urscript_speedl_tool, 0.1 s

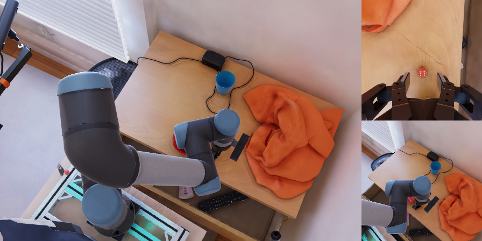R 134 1264 398, -1 100 0, -50 0 -87, 45. Camera 1323, 0 93 38, 100 0 0

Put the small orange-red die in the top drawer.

speedl(in_tool([0.000, 0.000, 0.000, 0.00, 0.03, 0.00]), a=5)
rq_move(121)
